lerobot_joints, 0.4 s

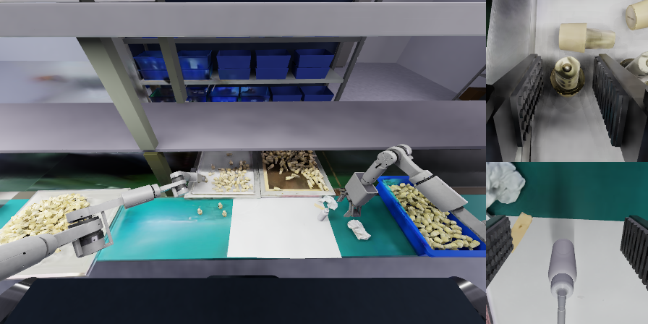R joints -85 59 91 -104 50 101 114, 429 -462 121, -1 -1 -100, -100 -1 1, 68. L joints 48 91 -40 -53 -9 51 -66, 665 266 31, 57 -1 -82, -2 -100 0, 32. Torso joints 190. Base. Camera 59 1 818, 69 0 -73, 0 -100 0
{"right_j1.pos": -85.1, "right_j2.pos": 58.9, "right_j3.pos": 91.2, "right_j4.pos": -104.4, "right_j5.pos": 50.3, "right_j6.pos": 100.9, "right_j7.pos": 113.8, "right_grip.pos": 85, "left_j1.pos": 48.0, "left_j2.pos": 90.8, "left_j3.pos": -40.0, "left_j4.pos": -53.4, "left_j5.pos": -8.8, "left_j6.pos": 50.7, "left_j7.pos": -66.0, "left_grip.pos": 40, "t1.pos": 189.6, "forward.pos": 0.0, "left.pos": 0.0, "turn_left.pos": 0.0}

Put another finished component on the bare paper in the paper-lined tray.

{"right_j1.pos": -85.1, "right_j2.pos": 58.9, "right_j3.pos": 91.2, "right_j4.pos": -104.4, "right_j5.pos": 50.4, "right_j6.pos": 100.9, "right_j7.pos": 113.8, "right_grip.pos": 87, "left_j1.pos": 47.7, "left_j2.pos": 88.5, "left_j3.pos": -41.6, "left_j4.pos": -63.2, "left_j5.pos": -10.0, "left_j6.pos": 58.9, "left_j7.pos": -64.9, "left_grip.pos": 41, "t1.pos": 189.6, "forward.pos": -0.1, "left.pos": 0.0, "turn_left.pos": 0.0}
